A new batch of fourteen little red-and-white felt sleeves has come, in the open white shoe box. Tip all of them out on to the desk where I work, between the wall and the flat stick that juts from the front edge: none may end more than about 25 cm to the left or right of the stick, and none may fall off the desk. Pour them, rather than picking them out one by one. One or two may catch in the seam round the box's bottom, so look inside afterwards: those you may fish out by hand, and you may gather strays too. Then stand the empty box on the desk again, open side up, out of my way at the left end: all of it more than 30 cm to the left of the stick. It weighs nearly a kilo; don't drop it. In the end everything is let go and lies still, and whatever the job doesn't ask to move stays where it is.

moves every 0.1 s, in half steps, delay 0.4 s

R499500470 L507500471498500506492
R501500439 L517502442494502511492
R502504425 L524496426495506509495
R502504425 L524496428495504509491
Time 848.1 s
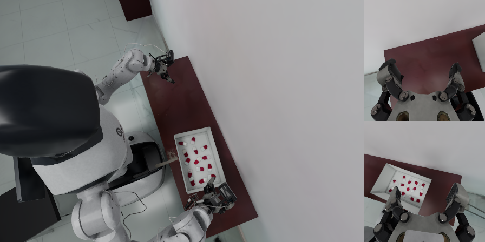C574 R550705227564562546554506416121e451703159 L490729393579561508509501400120e380721347

R502504425e470488484 L524498426494504511491e515498511
R502504425e471484480 L524498426495504509494e515496520
R502506431 L521500429497504509490
R502504442 L522500427496504511491
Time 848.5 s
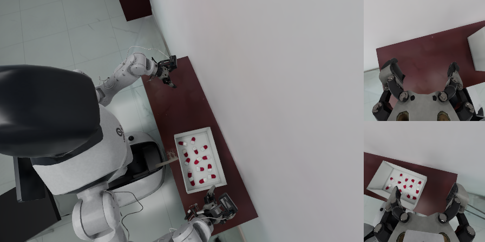C574 R550704216564562546555506417121e446703158 L492730383574567505509498400112e383721346

R502504450 L524498426494506511495e532496519
R502504444 L524498426493506508491e529492526
R500504437e482482484 L521504431496504511491
R500502435e482476479 L521506431496504511495
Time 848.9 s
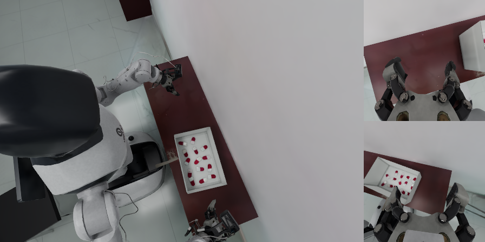C574 R550704202564562546555506417121e441702156 L496731369568574502508495400099e387721347

R500504460 L524504426494504511491e543492516
R501504485 L524506428494504511491e544486525
L522506434496504511494
L521508431496504511490
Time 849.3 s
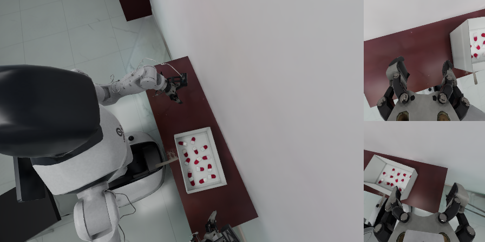C574 R550704191564562546555506417121e439701155 L500731354562579497506491401089e393721350

Re493486489 L524510428494504511491e551472542
Re494482487 L522512434496504511495e555466545
R499504497 L522512440501504509491
L523512436501504504491
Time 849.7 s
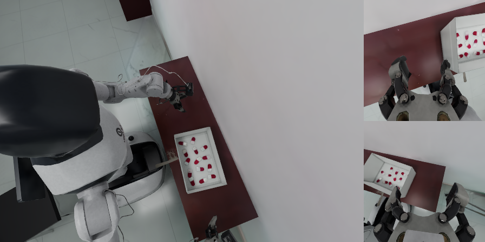C574 R550705188564562546554506416121e438699153 L504733342556583493506488401080e401719351

L521516431499502502486
L518518439499500502491e533486502
L512512458499502502495e527480519
L512512477
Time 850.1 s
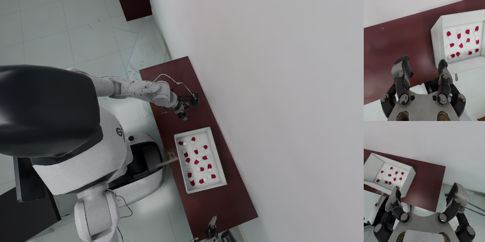C574 R550705188564562546554506416121e437697152 L509735326549587489505485401066e412714357

L513514475
Re496490492 L509514472e517490506
Re496488492 L507510477e516486514
L508508488
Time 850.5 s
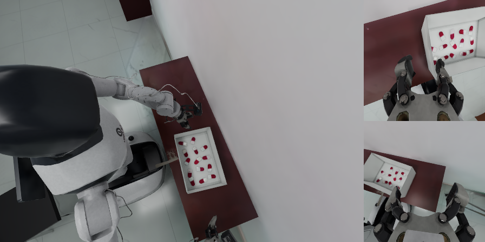C574 R550705188564562546554506416121e437697152 L512738316548587489505484401055e418713356

L506508489
L506506487
L506504489e511490510
L504504489e513488513
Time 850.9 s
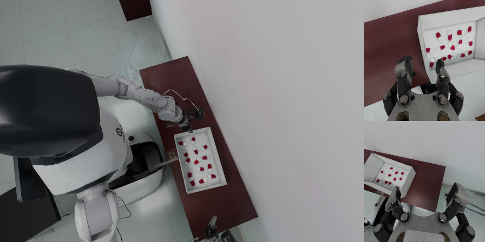C574 R550705188564562546554506416121e437696151 L514741311548587489505485401055e421711356

L506506494
L504504495
hold
hold
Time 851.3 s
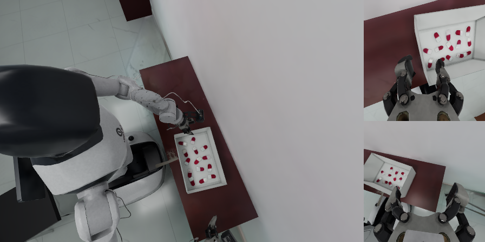C574 R550705188564562546554506416121e436696151 L515742308548587488504484401055e422711355

hold
hold
hold
hold
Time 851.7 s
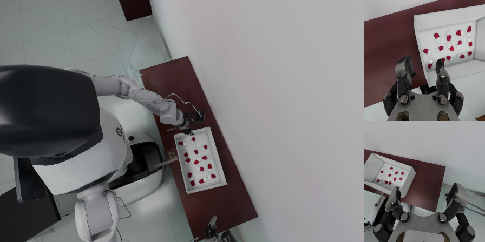C574 R550705188564562546554506416121e436695151 L515742307548587489504485401055e423710355

L503530499510488501482
L505554497518478502482
L499544489512488502489
L499534496510490501500
L501536503512486502500
L497536497509490503500
L498528499508492502500e495516463
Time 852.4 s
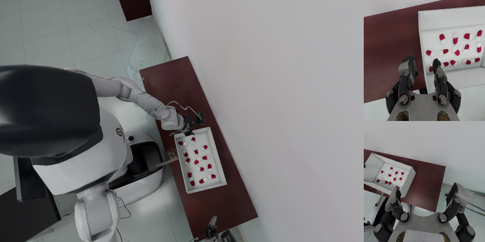C574 R550705188564562546554506416121e436695151 L516748307548588499513492401039e425710353

L500520500508494502500e490520461
L494522494501496504478
L496518499499498502478
L497518501500500500487
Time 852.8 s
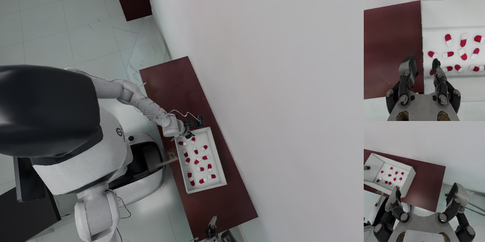C574 R550705188564562546554506416121e436695151 L516754307547587511522500402037e427711348

L498518499e477518474
L496518499e476520469
L492516498497498503485
L497508501497498501485
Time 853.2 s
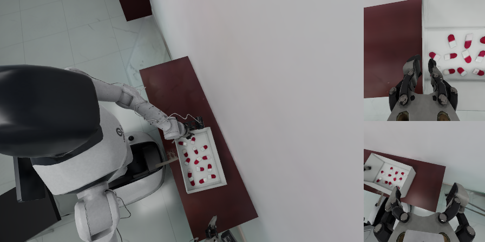C574 R550705188564562546554506416121e436695151 L516758307546588514524502403017e425714343

L500502500498500499495
Le492506487
Le492506487
hold
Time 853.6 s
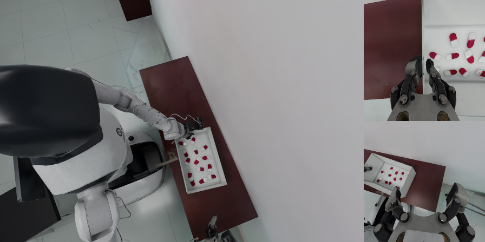C574 R550705188564562546554506416121e436695151 L516760307546588514524502403005e422716339

hold
hold
hold
hold
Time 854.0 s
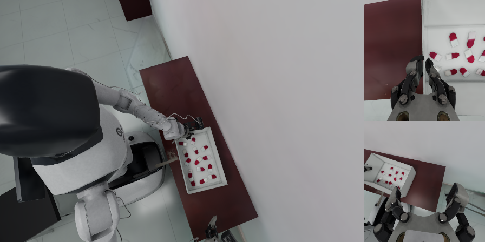C574 R550705188564562546554506416121e436695151 L516760307546588513524502403004e421717338

L498486499496500501498
L498470499490500499498
L502444501487498496498
L506424502485498493497e495504496
L522426505496514494500e514492502
L534438507507530498495
L538440506511536497494
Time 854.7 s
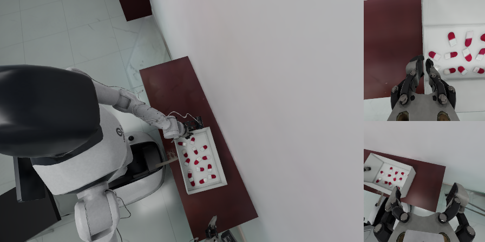C574 R550705188564562546554506416121e436695151 L515758306545589509524498403005e421717339

L542440512515534494494
L541440511515536494494
L540442507513536494494e543456543
L538440506511534491494e539452547
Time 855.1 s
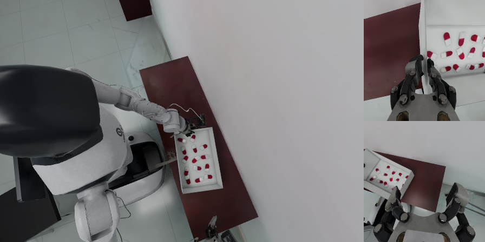C574 R550705188564562546554506416121e436695151 L518747307545589503509499400007e424715341

L541436511514536488494
L527456507509520490494
L514478502502504494494
L507490498
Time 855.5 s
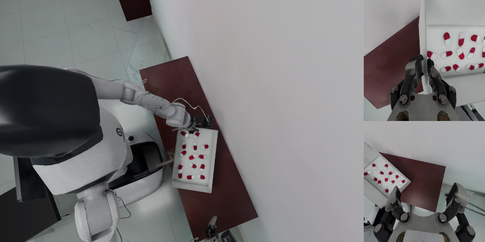C574 R550705188564562546554506416121e436695151 L525738308546589499482508402007e432708347

L505488497
L505488497
L505488497
L505488497
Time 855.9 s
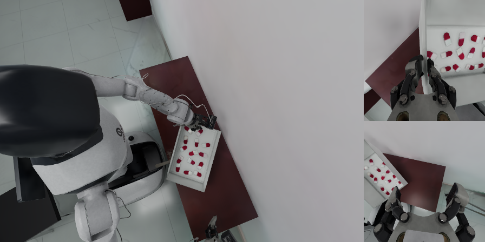C574 R550705188564562546554506416121e436695151 L529732310549587498470515406007e435704351

L504492499
L503494499
hold
hold
L512480502505514497494
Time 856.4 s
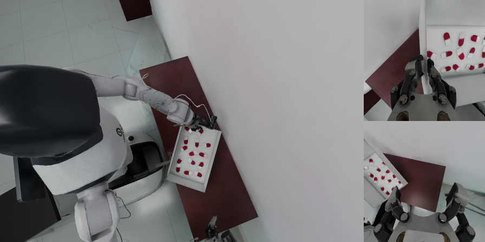C574 R550705188564562546554506416121e436695151 L529731310550587498470515406007e436703351

L522460503511530493494
L529448507516534489494
L530448510516532489494e527446538
L527448502516532489494e527440540
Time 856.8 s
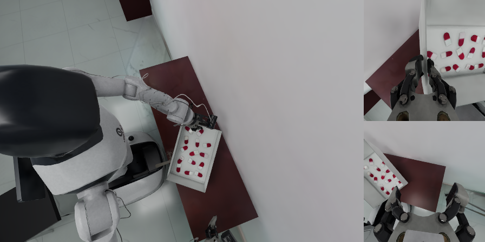C574 R550705188564562546554506416121e436695151 L530730309550586497468515407007e436702352

L526444504521530486494
L522444503522528484494
L520444496523528482494
L517444493521528480494e512452527
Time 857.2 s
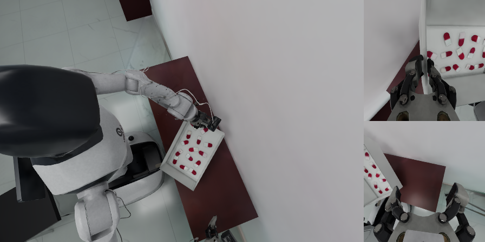C574 R550705188564562546554506416121e436695151 L535720309555583491447526419007e440695357

L515444492522526478494e512450529
L515444494525524477494
L514448490523522476494
L513452485521520473494
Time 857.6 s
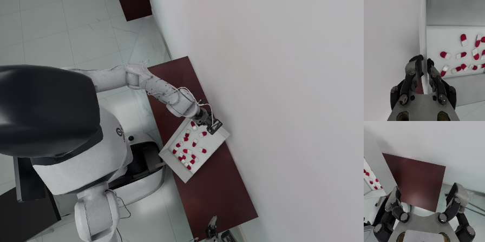C574 R550705188564562546554506416121e436695151 L540708307563577491436544437007e444687361

L513456485522518471494
L514462488522516471494
L515466486523514470494e501482511
L514472484523512470494
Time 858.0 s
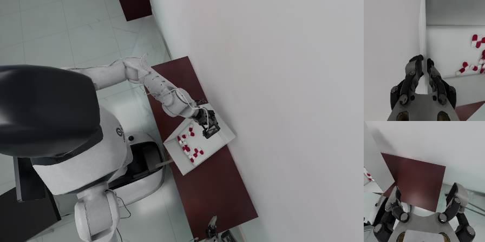C574 R550705188564562546554506416121e436695151 L543697304572568489435561455007e445680365

L514478484523510468494
L512484483521508467495
L511488480521506467495
L506490477521506467496
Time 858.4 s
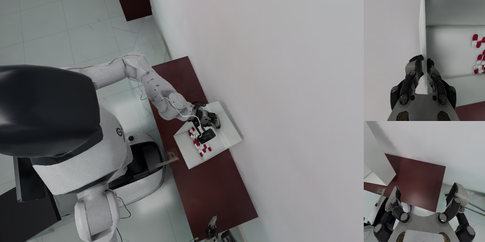C574 R550705188564562546554506416121e436695151 L545687299585551488448582476007e445677366

L501492473523506468500
L492494466523506468500
L487494464524504466500e506516483
L473494460523504468498e504516482
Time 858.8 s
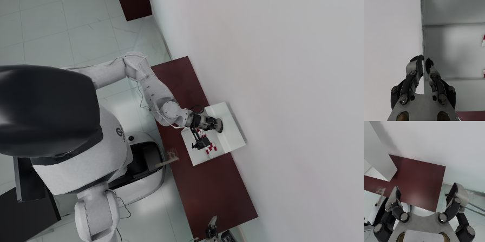C574 R550705188564562546554506416121e436695151 L547683294594533488466593490004e445677367

L464500457523504470498
L455502451525506470498
L452500453526504471498
L450502454526504471498
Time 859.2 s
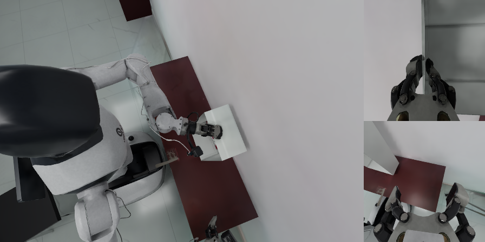C574 R550705188564562546554506416121e436695151 L545681286599511487490599507004e447678364

L448502453526506471498
L447506455526508473498
L447508457526508473498e501516485
L449510458526508471498e499520485
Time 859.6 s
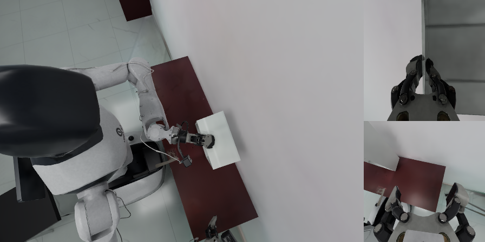C574 R550705188564562546554506416121e436695151 L534681275598491483513596526004e448680361

L450518460526508473498
L452528461528508473498
L453528464526508471498
L455530464529510470498e501510484
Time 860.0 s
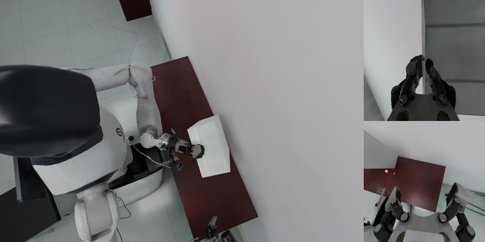C574 R550705188564562546554506416121e436695151 L523683264593477473533585541004e449681357

L457534465531510470497e504506482
L459544470530508472497
L459544470530508472497
L463542473533508471496
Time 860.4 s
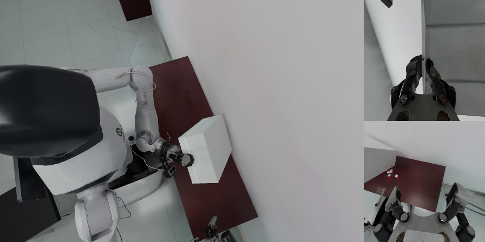C574 R550705188564562546554506416121e436695151 L513688256587468462548572550004e450682354

L462544475533506471495e524476466
L463544477533506471493e526474460
L465540478533506471493
L480522491520502479492
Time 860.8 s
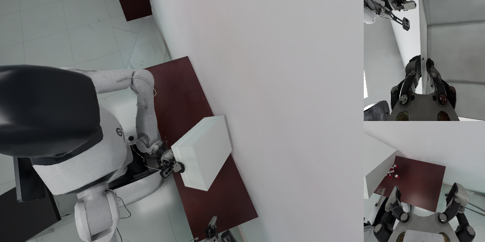C574 R550705188564562546554506416121e436695151 L502699247576464446565547560007e452683350

L483516494515502480491
L482518492518502477491e513486468
L482520492518502478490e513484466
L487510496512504483490
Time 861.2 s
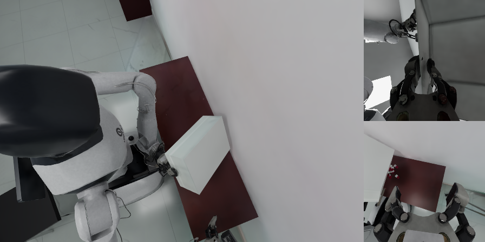C574 R550705188564562546554506416121e436695151 L495709242568466435573524564010e455680344

L490506499509502484490
L492506499508500482490
L491504497508502484490
L490506499507502485490
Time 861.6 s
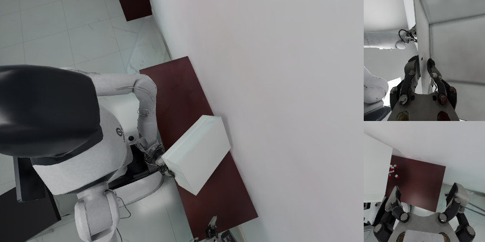C574 R550705188564562546554506416121e436695151 L491715240563468430576509564011e457678339

L490506499507500485490
L492504498508500484490
L491504497507502485490e503496484
L492500499503502491490e504496489
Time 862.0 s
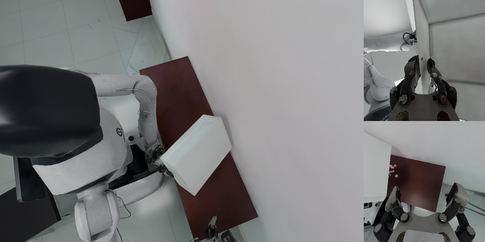C574 R550705188564562546554506416121e436695151 L490717239561468427577500564012e457678337

L497494503501500492490
L501492504499500491490
L499492504499500491490
L499492502500500494490
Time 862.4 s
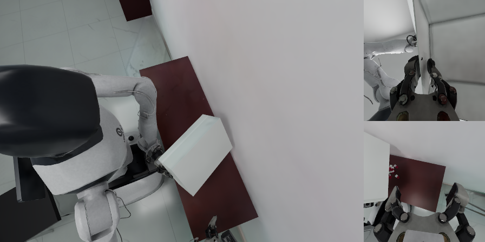C574 R550705188564562546554506416121e436695151 L488720238559469425577493563012e458678335

L497494501500500494490
L499496502
L499496502
hold
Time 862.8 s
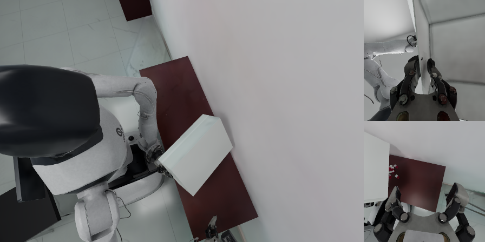C574 R550705188564562546554506416121e436695151 L488720238558468425577492564012e458678335

hold
L512468527491500514490
L526436555484498529490
L533430561484496529490
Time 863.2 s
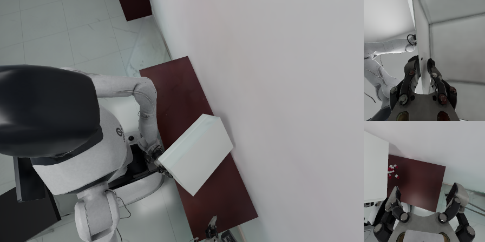C574 R550705188564562546554506416121e436695151 L488719238558467425577490564012e458677336

L526436550484496524490
L521442545484498524490
L522444547482498522490
L524444550483496520490
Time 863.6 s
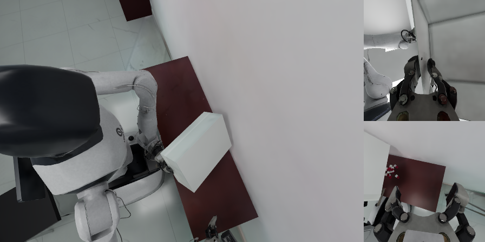C574 R550705188564562546554506416121e436695151 L491712245562470428577505564013e458671342

L524446550482496522490
L523446552482496522490
L522446554480496521490e463474568
L522448556480496523490e457480568
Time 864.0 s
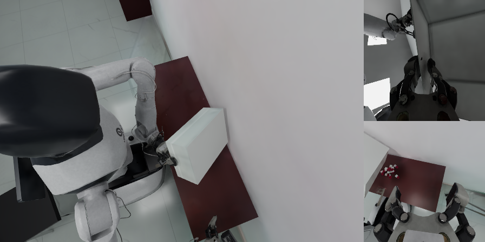C574 R550705188564562546554506416121e436695151 L495701255569473433573525564013e457662354

L521450557478494522490
L519454557478494522490
L519456559478496522490
L518460561477496524490
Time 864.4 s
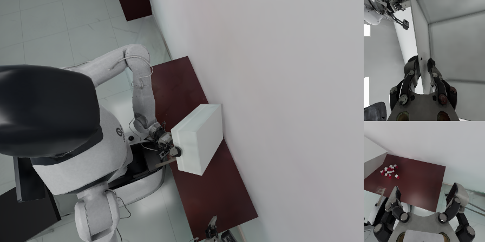C574 R550705188564562546554506416121e436695151 L500691266575477438565545562013e451655366

L517460563477496524490
L515464564477496524490
L516468566475494523490
L514472566475494523490e431494545
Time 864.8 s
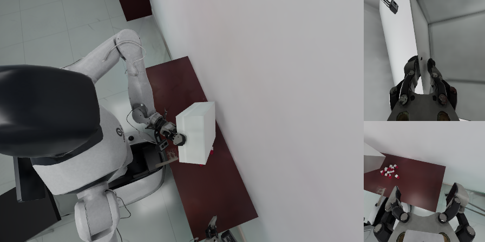C574 R550705188564562546554506416121e436695151 L505684279581483445552565556013e441650377

L512474565475494523490e427496541
L511478569473492525490
L510480566473492525490
L506480565474492523490
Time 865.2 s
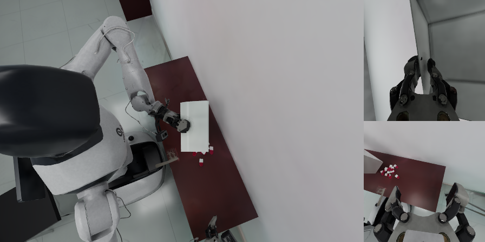C574 R550705188564562546554506416121e436695151 L509680293587492451534582546013e429645386

L506478565474492521490
L503480566474490523492
L503482566474488523495
L500484565474488521500
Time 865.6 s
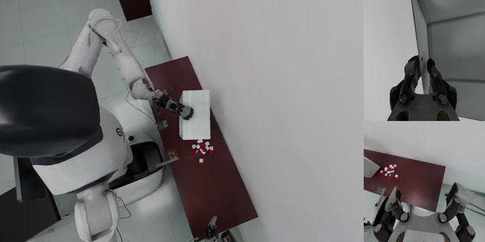C574 R550705188564562546554506416121e436695151 L512679308591503458512594533010e415644393

L496486564476488522500e438514509
L500480540486492510500e460512506
L500482534487492506498
L495490534483490513498
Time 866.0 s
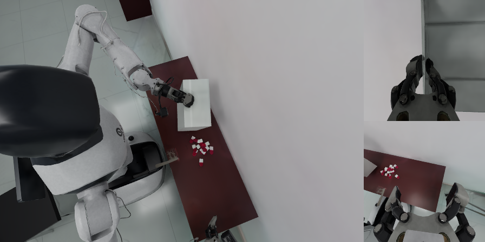C574 R550705188564562546554506416121e436695151 L514680323592515465490598516004e403644397

L494490536484490511498
L498480518489496503498
L498482514491498503498
L497486516491496503498
